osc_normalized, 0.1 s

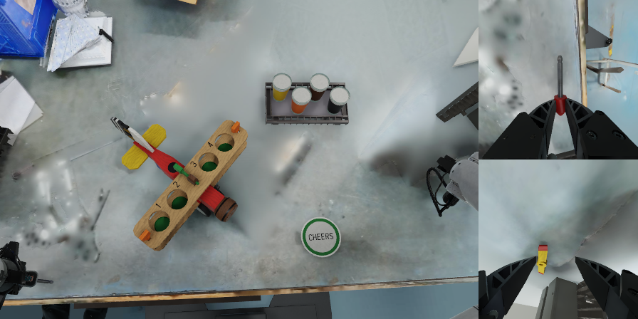R 411 -601 46, 30 -42 -86, 68 72 -11, 69. L 199 528 41, 1 10 -99, -99 14 1, 20. Camera 120 6 1026, 34 -2 -94, -5 -100 0

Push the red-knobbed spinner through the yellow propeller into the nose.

[0.011, -0.090, -0.010, 0.040, -0.031, -0.060, -0.56, 0.000, 0.000, 0.000, 0.000, 0.000, 0.000, 1.00]
